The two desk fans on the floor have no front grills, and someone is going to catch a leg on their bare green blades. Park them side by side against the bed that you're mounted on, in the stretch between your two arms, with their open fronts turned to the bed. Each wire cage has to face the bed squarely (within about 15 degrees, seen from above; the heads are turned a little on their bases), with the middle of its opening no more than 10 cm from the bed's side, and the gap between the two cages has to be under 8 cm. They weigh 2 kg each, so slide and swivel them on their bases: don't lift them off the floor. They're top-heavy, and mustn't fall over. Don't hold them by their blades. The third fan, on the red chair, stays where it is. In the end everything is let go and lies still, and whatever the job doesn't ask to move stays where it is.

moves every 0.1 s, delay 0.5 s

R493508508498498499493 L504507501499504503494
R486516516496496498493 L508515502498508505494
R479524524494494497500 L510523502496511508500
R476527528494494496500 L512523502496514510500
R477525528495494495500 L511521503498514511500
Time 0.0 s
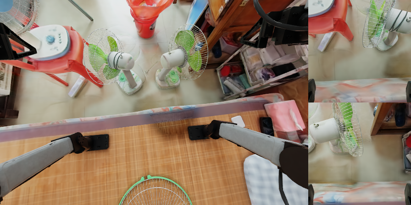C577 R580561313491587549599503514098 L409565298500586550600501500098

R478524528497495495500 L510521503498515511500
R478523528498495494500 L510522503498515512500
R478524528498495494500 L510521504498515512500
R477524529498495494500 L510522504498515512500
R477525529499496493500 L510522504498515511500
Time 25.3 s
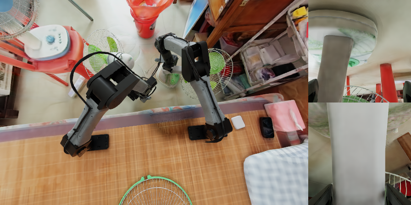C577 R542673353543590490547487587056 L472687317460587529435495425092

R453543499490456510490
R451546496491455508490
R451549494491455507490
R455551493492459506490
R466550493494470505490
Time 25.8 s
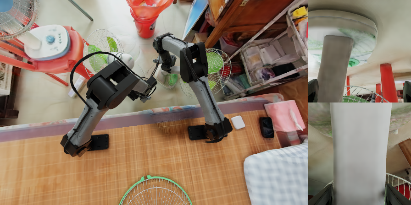C577 R539673352542590489542491590056 L472687317460587529435495425092

R478547495498486506490
R483547495500494505490
R483548495502497505490
R484548494502498505490
R483550494503498504490
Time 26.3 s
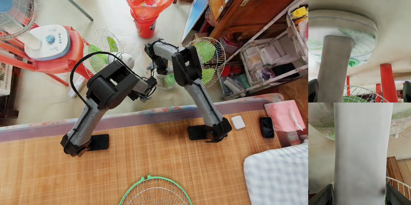C577 R529676349547588498506499600057 L472687317460587529435495425092

R483551494503499504490
R484551494503499504490
R485551495503500504490
R487550497502501506490
R489549498502503507490
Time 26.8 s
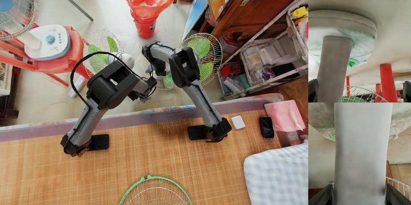C577 R526676348549587501495501600056 L472687316460587529435495425092

R489549498502503507490
R489549497502503507490
R489549497502503508490
R491548498503503508490
R491547498503503508490
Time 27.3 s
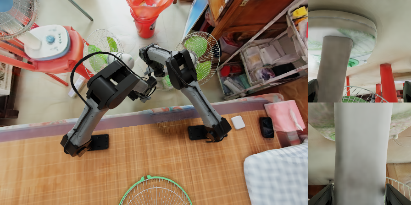C577 R524677347552585504491501600056 L472687316460587529435495425092

R492545498502503507490
R496543499502503507490
R502539502501503505490
R509535503501503503490
R516530503500503499490
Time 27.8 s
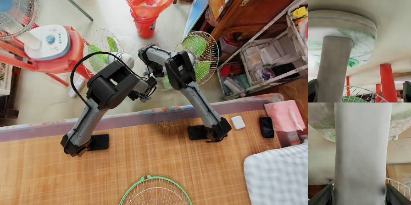C577 R523678346552585504491501600056 L472687316460587529435495425092

R519521501500502497490
R500500500500500500490
R500500500
hold
hold
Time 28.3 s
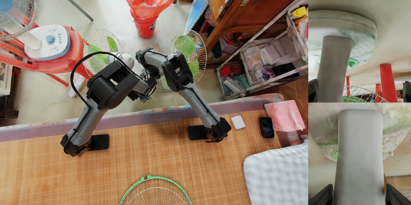C577 R516685346544590506491497600056 L472687316460587529435495425092

R500500500500500500537
R499500500500500500537
R499500500500500500531
R497501497
R495502496498499502500
